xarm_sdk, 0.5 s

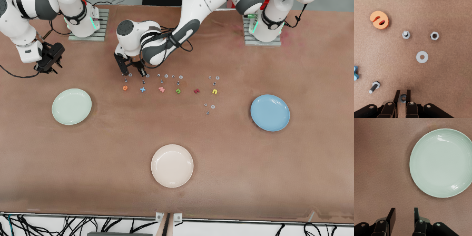R 361 -530 174, 0 1 -100, 88 -47 0, 32. L 287 -165 25, -3 2 -100, -89 -46 2, 13. Camera 870 25 1033, -31 0 -95, -2 100 1
right.set_servo_cartesian([361.1, -530.1, 174.4, 180.0, -0.4, 61.9])
right.set_gripper_position(309)
left.set_servo_cartesian([286.9, -165.2, 24.9, 179.1, 1.4, -62.9])
left.set_gripper_position(120)

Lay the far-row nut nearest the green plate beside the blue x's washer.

right.set_servo_cartesian([361.2, -530.1, 174.4, 179.9, -0.4, 61.9])
right.set_gripper_position(305)
left.set_servo_cartesian([292.9, -175.1, 12.6, 180.1, 0.1, -62.9])
left.set_gripper_position(1)
